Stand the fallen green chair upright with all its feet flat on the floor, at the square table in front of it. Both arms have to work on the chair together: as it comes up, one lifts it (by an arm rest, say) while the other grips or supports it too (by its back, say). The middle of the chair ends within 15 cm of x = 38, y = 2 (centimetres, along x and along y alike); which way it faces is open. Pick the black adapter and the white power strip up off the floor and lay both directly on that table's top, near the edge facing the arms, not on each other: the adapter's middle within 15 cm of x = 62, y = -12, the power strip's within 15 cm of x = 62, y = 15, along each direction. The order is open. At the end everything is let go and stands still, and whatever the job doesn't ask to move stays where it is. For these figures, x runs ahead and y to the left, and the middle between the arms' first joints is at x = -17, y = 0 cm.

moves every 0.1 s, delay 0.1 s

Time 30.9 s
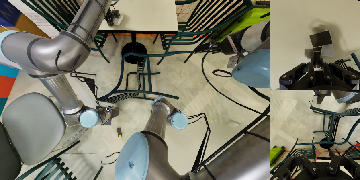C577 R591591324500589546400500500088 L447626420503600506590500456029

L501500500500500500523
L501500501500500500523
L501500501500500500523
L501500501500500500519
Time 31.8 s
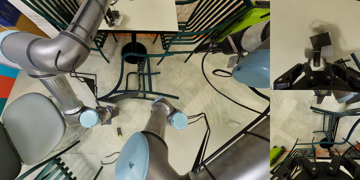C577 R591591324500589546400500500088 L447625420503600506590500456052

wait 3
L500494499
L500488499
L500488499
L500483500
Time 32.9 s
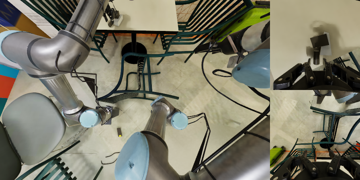C577 R591591324500589546400500500088 L447620420503600506590500456052

L500478500
L500477500
L500479500
L500478499500500500523
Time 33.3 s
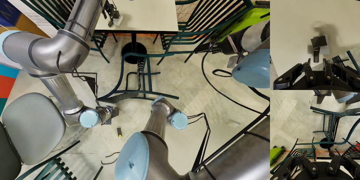C577 R591591324500589546400500500088 L447615420503600506590500456052

L499478499500500500523
L499477499500500500523
L499479500500500500523
L500484500500500500511
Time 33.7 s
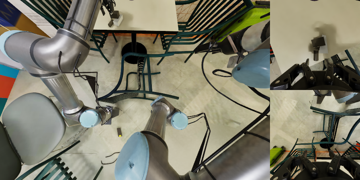C577 R591591324500589546400500500088 L447610420503600506590500456075

L500490500
L500494500
L500497500
hold
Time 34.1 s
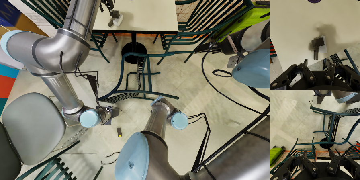C577 R591591324500589546400500500088 L447607420503600506590500456075

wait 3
L498501498
L494503493499499500500
L487508483498499499500
L478512471496498499500
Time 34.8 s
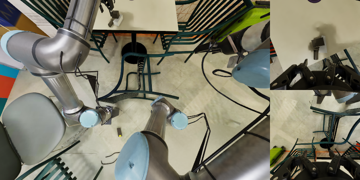C577 R591591324500589546400500500088 L447608419503600505590500456075

L469517458494497498500
L461524444492497497500
L456530431491496496500
L452537418490496495500
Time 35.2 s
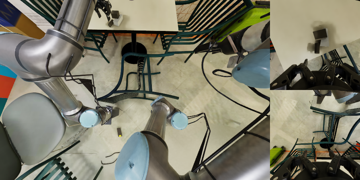C577 R591591324500589546400500500088 L439613409505600500591496458075

L450543406490495495500
L450548396489495495500
L452552388489495494500
L464541412492496496500
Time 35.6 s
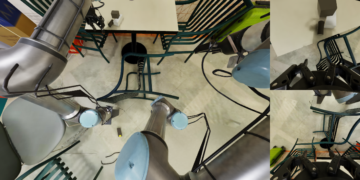C577 R591591324500589546400500500088 L428623386509599491592488463075

L467542409492496495500
L470543407492495495500
L471546402492495495500
L473547401492495495500
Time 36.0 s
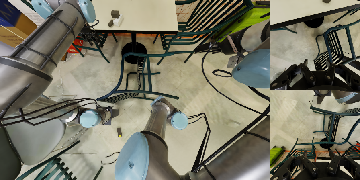C577 R591591324500589546400500500088 L420634364513598484593482467075

L477544408493496495500
L482537422494496496500
L488528441496497497500
L492518461497498498500
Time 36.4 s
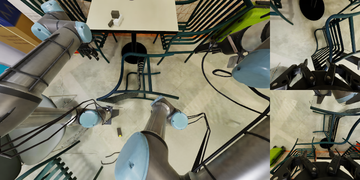C577 R591591324500589546400500500088 L414644343517596479593477472075

L496510477
L498505488
L499502494
L499501497
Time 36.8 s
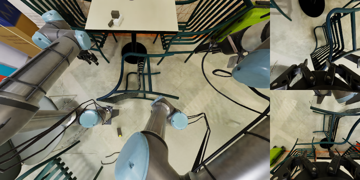C577 R591591324500589546400500500088 L414646338519596478593476473075

L499501498
hold
L501502502
L505509508500500498500
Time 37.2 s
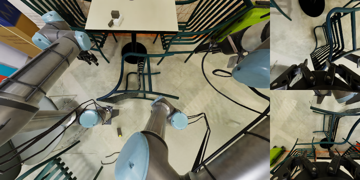C577 R591591324500589546400500500088 L413646337519596478593475473075

L511520518499500496500
L519535529498499493500
L527551540497499489500
L534567549497498486500
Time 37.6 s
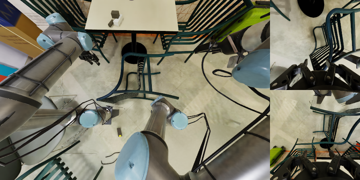C577 R591591324500589546400500500088 L416652342523595477592471474075

L540584555496498484500
L544600557496497481500
L548615556495497480500
L537592542496497484500
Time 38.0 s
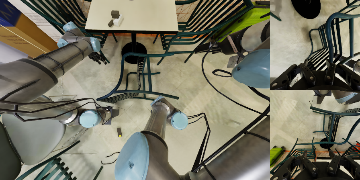C577 R591591324500589546400500500088 L426673355536590475588458476075

L539602537496497483500
L540612531496496481500
L544629525496496479500
L535605517497496483500
